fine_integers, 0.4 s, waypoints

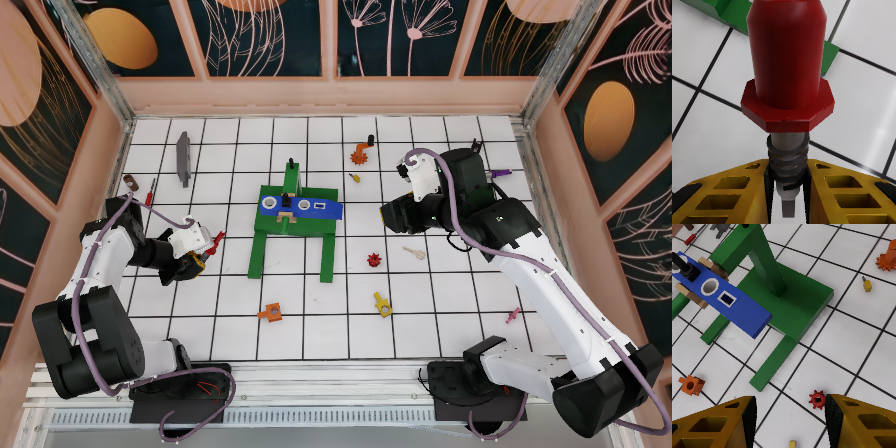R 266 -123 268, 50 56 -67, 56 -79 -24, 37. L 233 282 96, 23 -50 -83, -90 -44 2, 15. Camera -167 -5 967, 49 -1 -87, -1 -100 1
26555,-12296,26837,-24359,-6428,-9389,3665,23291,28238,9599,23251,-14420,6858,1531

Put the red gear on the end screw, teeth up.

26508,-12307,26792,-24333,-6455,-9339,3750,25185,22710,10500,20540,-12305,10743,0
